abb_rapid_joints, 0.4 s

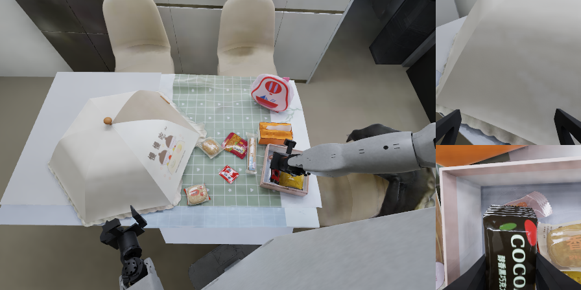R joints -9 -62 69 93 -123 18 -32, 334 -387 49, 38 -11 -92, -70 -68 -21, 42. L joints -27 5 1 -97 6 0 -1, 449 260 170, 94 2 -34, 2 -100 0, 89. Torso joints -42. Base. Head -32 64. Camera 181 20 964, 37 -23 -90, -53 -85 0
T_ROB_R: MoveAbsJ [-8.8,-62.2,68.7,93.0,-122.8,17.9,-32.3], vmax, fine, tool0;
T_ROB_R: g_MoveTo 41.7;
T_ROB_L: MoveAbsJ [-26.9,5.1,0.6,-96.8,5.5,0.0,-1.3], vmax, fine, tool0;
T_ROB_L: g_MoveTo 88.9;
Set_torso [-42.4];
Set_base [0.0,0.0,0.0];
Set_head [-31.7,64.3];

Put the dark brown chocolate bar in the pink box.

T_ROB_R: MoveAbsJ [-6.6,-60.9,65.0,91.7,-121.2,16.8,-31.8], vmax, fine, tool0;
T_ROB_R: g_MoveTo 0.0;
Set_base [-0.2,0.0,0.0];
Set_head [-31.5,64.4];
